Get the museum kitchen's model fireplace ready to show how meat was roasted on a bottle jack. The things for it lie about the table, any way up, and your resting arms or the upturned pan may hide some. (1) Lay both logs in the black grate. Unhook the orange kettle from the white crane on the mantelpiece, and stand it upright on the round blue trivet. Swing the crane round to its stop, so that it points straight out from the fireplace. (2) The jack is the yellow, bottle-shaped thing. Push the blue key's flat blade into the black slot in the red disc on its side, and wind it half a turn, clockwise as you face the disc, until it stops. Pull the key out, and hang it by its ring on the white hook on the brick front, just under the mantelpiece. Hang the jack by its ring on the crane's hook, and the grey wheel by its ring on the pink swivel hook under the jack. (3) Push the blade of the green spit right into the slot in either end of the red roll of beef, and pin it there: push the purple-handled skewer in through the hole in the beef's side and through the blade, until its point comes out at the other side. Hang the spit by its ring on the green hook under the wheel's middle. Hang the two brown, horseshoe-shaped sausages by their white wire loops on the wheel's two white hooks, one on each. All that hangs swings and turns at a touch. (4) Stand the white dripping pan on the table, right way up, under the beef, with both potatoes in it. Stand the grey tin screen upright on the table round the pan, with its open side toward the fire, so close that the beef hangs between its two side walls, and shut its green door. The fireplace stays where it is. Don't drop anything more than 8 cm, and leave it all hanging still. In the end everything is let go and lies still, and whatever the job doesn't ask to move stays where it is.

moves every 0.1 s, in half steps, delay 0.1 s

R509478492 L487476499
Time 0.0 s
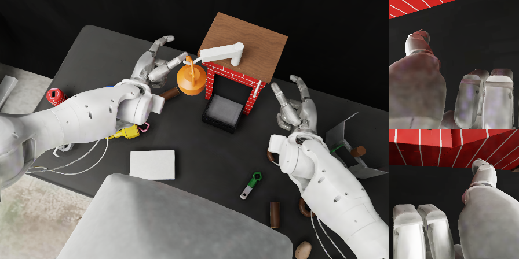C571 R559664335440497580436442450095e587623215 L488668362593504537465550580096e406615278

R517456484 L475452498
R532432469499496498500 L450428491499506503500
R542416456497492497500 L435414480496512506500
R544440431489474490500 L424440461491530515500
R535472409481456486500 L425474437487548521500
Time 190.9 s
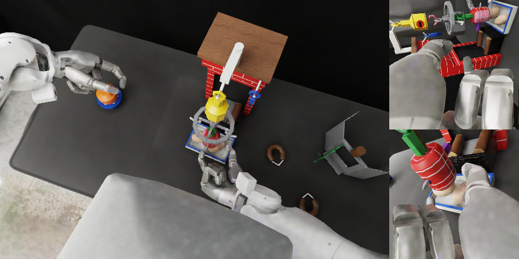C571 R516697297485499599593465514067e586626213 L450652328575538447516568571028e377586266

R547490462538476457500
R553492462540478450500
R556496463538480447500
R554498464535482444494
R555498466531482441494
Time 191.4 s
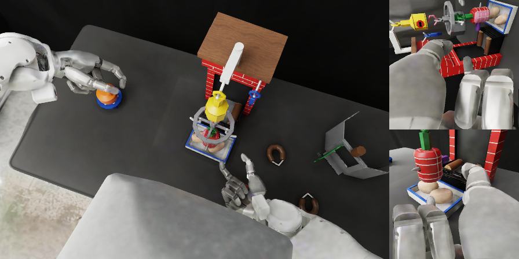C571 R529695288458478588565425512066e592619208 L450652328575538447516568571028e377586266

R555500466529484440488
R555502466528484438491
R555504466524484435490
R556506467523484436494
R556506467523484436491e516474461
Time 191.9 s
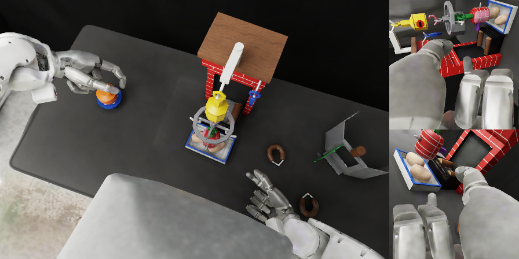C571 R544693279433490574510401495048e598610201 L450652328575538447516568571028e377586266

R554506468520484435494e514478457
R556510467518482436494
R558510468518480436500
R556510467516478436500
R556510467514478435500
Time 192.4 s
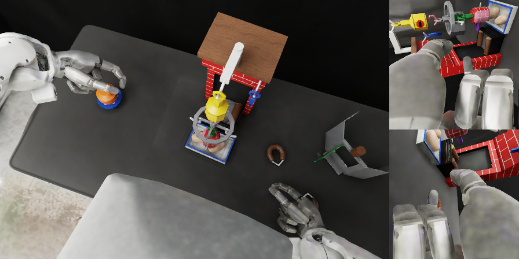C571 R557694270424523560454415474035e602603192 L450652328575538447516568571028e377586266

R556512469514476435500
R556512469513474438500
R556514469513472438500
R558514468512470436500
R556516469509470440500e501490476
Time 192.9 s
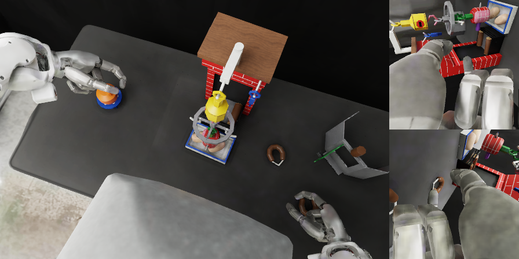C571 R570697260435560546425459449035e603598187 L450652328575538447516568571028e377586266

R558516468508468442500e501494478
R552518469507470449500
R545514478506474458500
R534512483503482471500
R526510489503488481500
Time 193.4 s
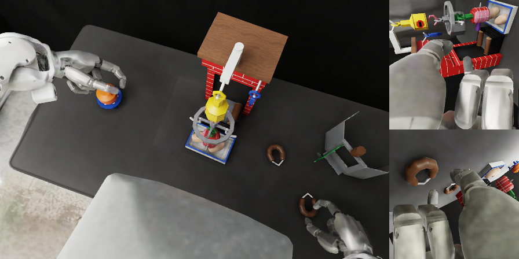C571 R582702252458583536432497427035e603596184 L450652328575538447516568571028e377586266

R512506497502494490500
Re499504492
Re500504489
R500500496
hold
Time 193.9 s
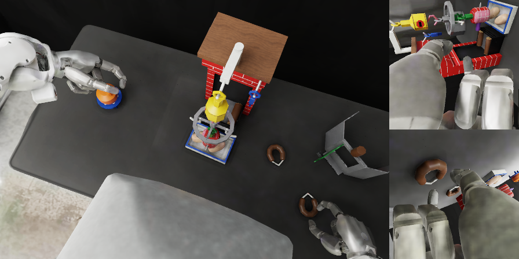C571 R584703251463586535435503424035e603597183 L450652328575538447516568571028e377586266

hold
hold
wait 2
R492520508
R484540513
R478542514
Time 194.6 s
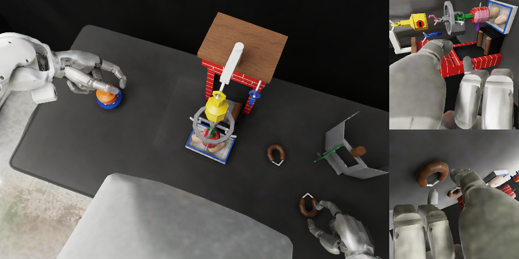C571 R583706252463586536434503425035e603599186 L450652328575538447516568571028e377586266

R481538512
R486524508501498502486e493528505
R491514504501498502486e496520491
R498510496500500500476
R500502500500500500483
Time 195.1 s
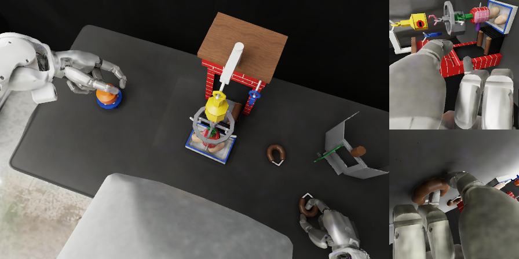C571 R580713255462585536435503424016e601605192 L450652328575538447516568571028e377586266

R500500500500500500490
R500500500500500500490
R500500500500500500490
R500480500
R500460500
R503458501
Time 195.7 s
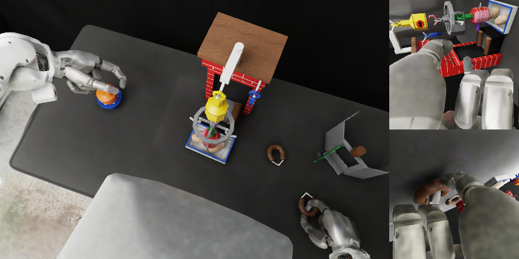C571 R579710255462585536435503424013e602604190 L450652328575538447516568571028e377586266

R503464501
R503480501e501492471
R503494501e499500483
R500502496
hold
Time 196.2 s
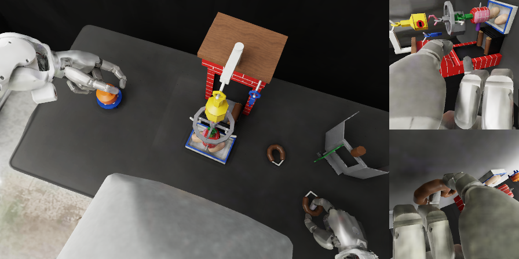C571 R579704255462585536435503424013e602600183 L450652328575538447516568571028e377586265

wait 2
R474488505490502507490 L517506478514508498500
R447476510480504515490 L530512454527516497500
R414458517469506524490 L548518425541524495500
R389448521459506531490 L563524403553532492500
R381442523458506533490 L567524393557536491500
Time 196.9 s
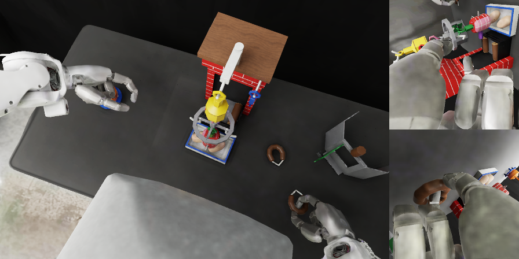C571 R565698257451584521433479429013e603597183 L459655316569550447529548583028e374587263

R377442522456508534490 L569524392558536493500
R377442522456508534490 L569526392560534492500
R377444522456506534490 L570526394558534493500
R376446521456506534490 L561522409550530494500
R372444522457506536490 L553518421543526493500
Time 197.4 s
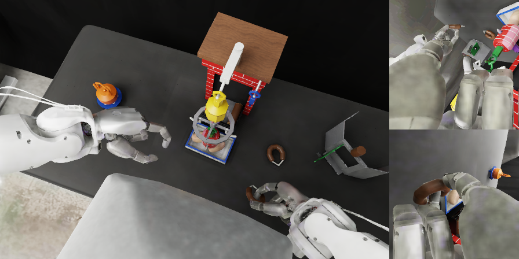C571 R537685264428569495442436450013e603595194 L476661291558571459556502583028e373589261

R376444521456506534490 L537514445529518496500
R375446519456506534490e464492603 L526508460519514498500
R392454516462504529490e461486593 L513504479510506498500
R409458517469504524490 L504500494
R435470511477502518490
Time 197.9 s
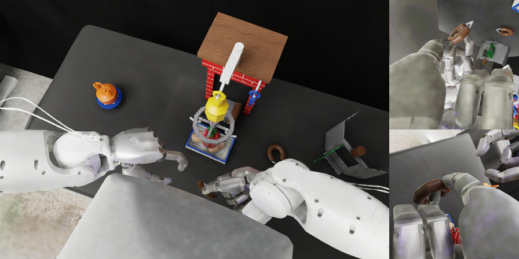C571 R503671271409535479467406489013e595595220 L485664278555578469568480571028e376591265

R457482506486502513490
R477490503492502506490e485482526
R494498501e492480517
hold
hold
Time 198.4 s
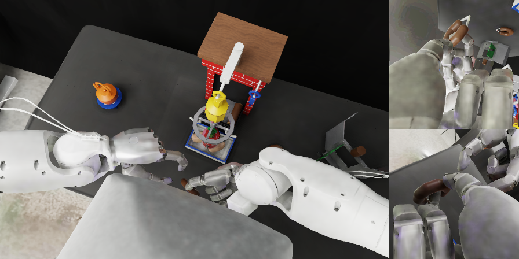C571 R495667272406525477474403499013e590594227 L485664278555578469568480571028e377592265

hold
L508516494498500501500
L519530488496500502500
L522532484496500500500
L522532484
L518528486
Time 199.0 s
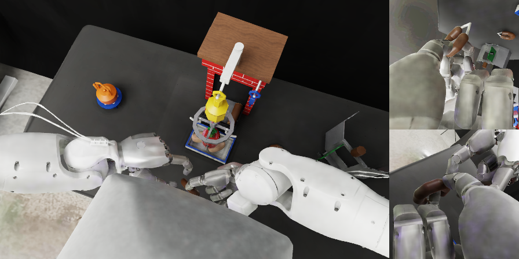C571 R495667272406525477474403499013e590594227 L489669275555577468568482571028e380594268

L516522487
L508510494498500501470
L503502497498500501470
L500502500500500500490
L500502500500500500490
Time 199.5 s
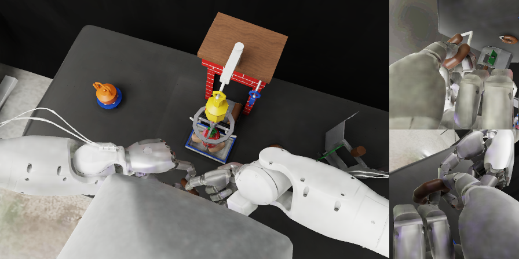C571 R495667272406525477474403499013e590594227 L491673274555577467568482572013e383597271

L500500500500502500490
hold
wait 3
R500500500500500500521
R500500500500500500521
R500500500500500500514
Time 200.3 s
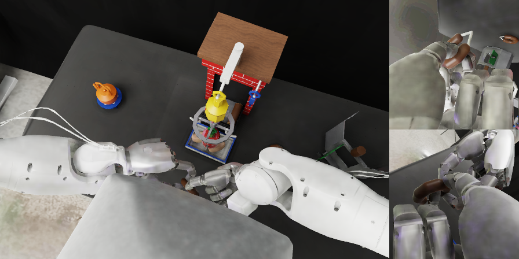C571 R495667272406525477474403499020e590594227 L491673274554577467568482571013e384597271

hold
hold
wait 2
R524496501
R548492501
R547492504
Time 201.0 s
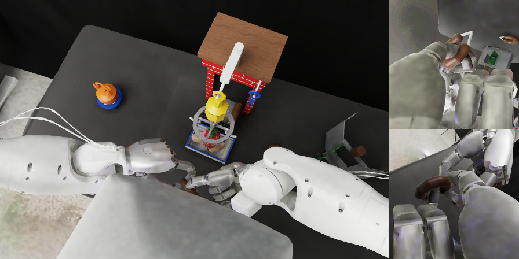C571 R499667272406525477474403499028e591593226 L491673274554577467568482571013e384597271

R538494503e505460496
R522496501e498464505
R506496504
hold
hold
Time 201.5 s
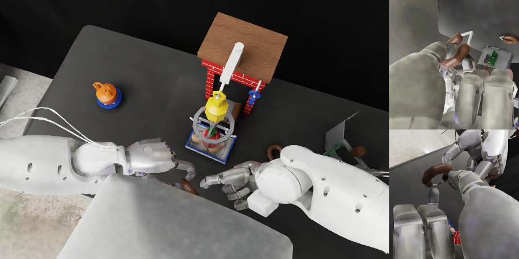C571 R505666272406525477474403499028e593587223 L491673274554577467568482571013e384597271

R525494507509500501500 L508506503487492501490
R549488514517500499500 L517512508475484502490
R584482523526502500500 L527518508460474504490
R610476529533502501500e527464436 L536522508448468505490
R620472531537502499500e522466434 L539522500441470506490
R623470534539502499500 L540522498439470505490
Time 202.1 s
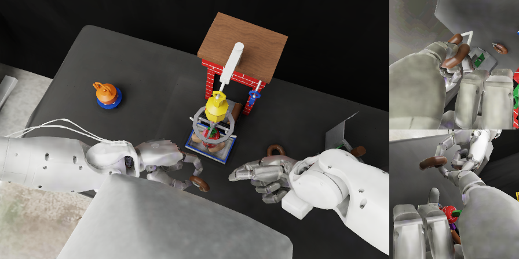C571 R525661277406530483474406478028e599583211 L497677276561565454551512585013e389602273

R625472531539504500500 L541520493438470503490
R625472531538504501500 L542516486438472503490
R620474531537502499500 L540512483437476501490
R620474531537502499500 L542508482436476497490
R602476526530502500500 L544502481437476495490
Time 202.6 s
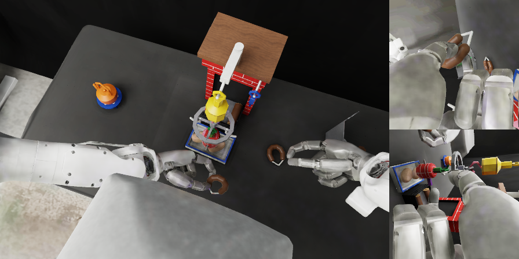C571 R559652285406534497473420446028e603584196 L508681273575534442528562573013e396611274

R587482519526502500500 L543500479437478495490
R561488515520502500500 L542494482434480493490
R542492510513502499500 L543490484433480492490
R519496505 L540486487436480488490
L539484490436482488490
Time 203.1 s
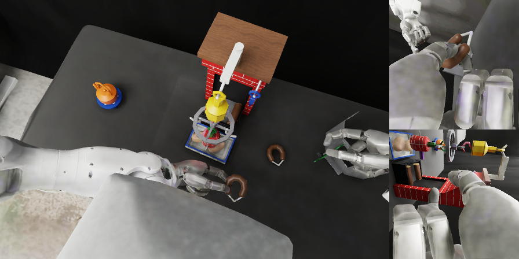C571 R576648289406534505472432432028e603585194 L520679268587494451523593529013e402622272

L537480495435482486490
L535478500438480483490
L532478508437480481490
L529478512437480481490
L523480518439478479490
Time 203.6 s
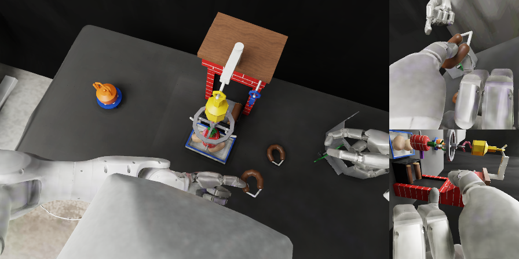C571 R576648289406534505472432432028e603585194 L530673269590459484537590477013e406631266

L518482523439478479490
L513486531440478478490
L509488537441476475490
L502496540441474475490
L497502543441472473490
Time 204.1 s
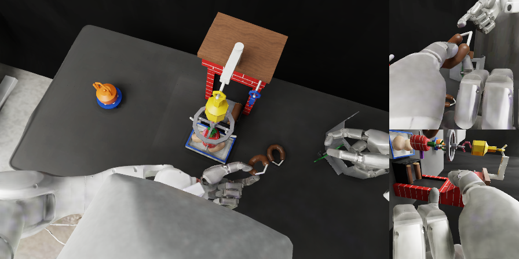C571 R576648289406534505472432432028e603585194 L534668278577445532563555445013e410640258

L489510546443472474490
L483516546446472475490e513520470
L480520539454474479490e510516474
L480522535462476482490
L484520524473484488490
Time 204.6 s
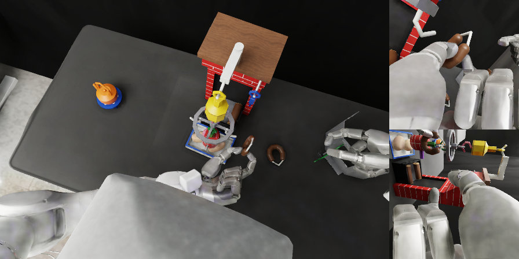C571 R576648289406534505472432432028e603585194 L530671291551457575585511449013e413646249

L487514514483490492490
L492506508491494495490
hold
hold
hold
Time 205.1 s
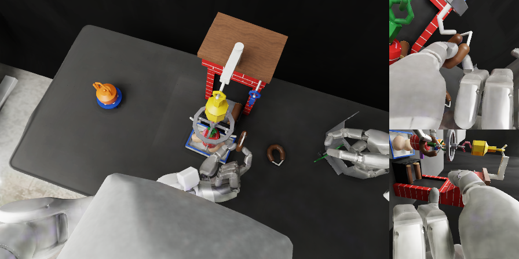C571 R576648289406534505472432432028e603585194 L528673294543464583589501454013e414647246

hold
L488500503
L477498508
L478500509
L482502508
L483506507
L485510506
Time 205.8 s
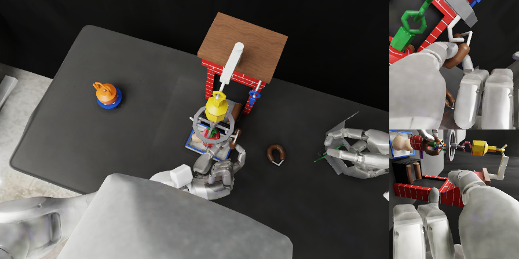C571 R576648289406534505472432432028e603585194 L523673296543463583589501454013e411646246

L487512506
L489512505
L491512504
L493514503
L496508502
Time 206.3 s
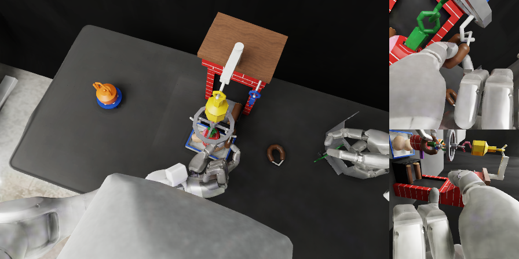C571 R576648289406534505472432432028e603585194 L520676297543464583589501454013e410646246

hold
hold
hold
L500500500500500500521
L500500500500500500521
L500500500500500500515
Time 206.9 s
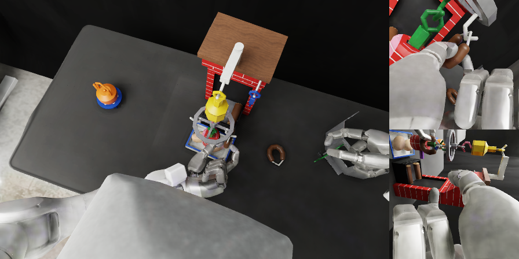C571 R576648289406534505472432432028e603585194 L520677297543464583589501454020e410646246

hold
hold
hold
hold
L491508480
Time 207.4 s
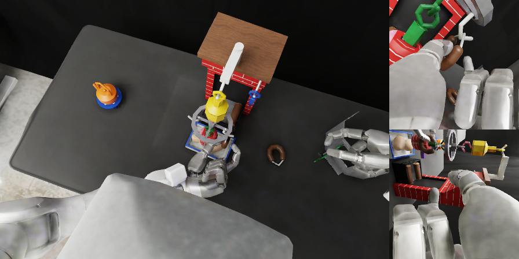C571 R576648289406534505472432432028e603585194 L520677297543464583589501454027e409646246

L481516460
L480520459
L483514466
L489508481
L496504495
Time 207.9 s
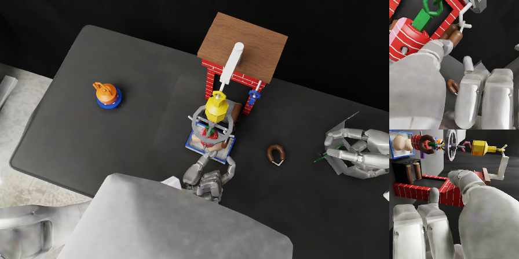C571 R576648289406534505472432432028e603585195 L516680289543464583589501454027e406647242

hold
hold
R495512504501494487500
R492524508502490475500
R488540512509482459500
R483554516511476445500
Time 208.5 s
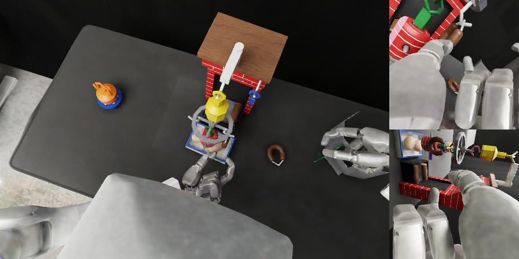C571 R575652290412547500467438429028e602584197 L516680288543464583589501454027e406647242

R480558519515470444500
R482558519518464446500
R479560518520460450500
R479560518519458453500
R478560516520454456500
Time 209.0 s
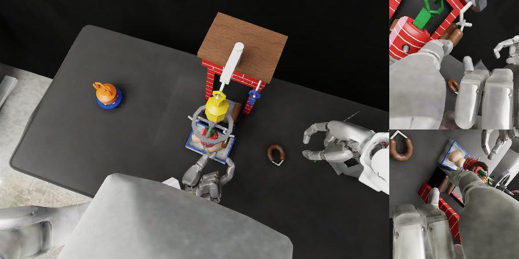C571 R569667294445583490467466412028e600582207 L516680288543464583589501454027e406647242

R478558516522450460500
R481558517522446465500
R481558517521446467500
R478560516520444470500
R478558516519442474500
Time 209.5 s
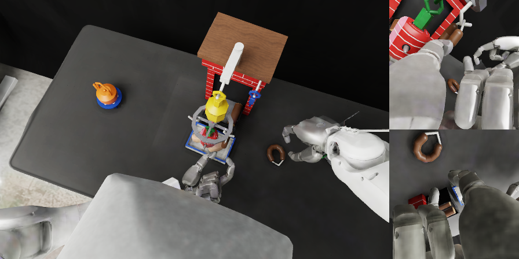C571 R563685297488599493510494401028e593584223 L516680288543464583589501454027e406647242

R480556515518440477500
R482556514517440478500
R483548512514448483500
R485538511510456487500e476532525
R490528507507470491500
